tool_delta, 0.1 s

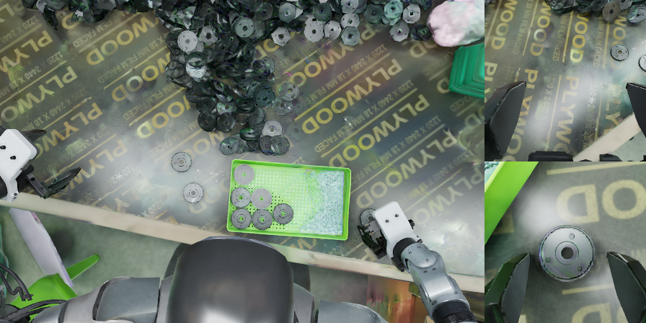R 290 864 -38, -23 87 44, 89 0 46, 59. L -294 679 83, 51 70 49, 69 0 -72, 81. Camera 878, 2 99 10, 100 -2 0

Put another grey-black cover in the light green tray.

R497498504500499500498 L500500500500500500501
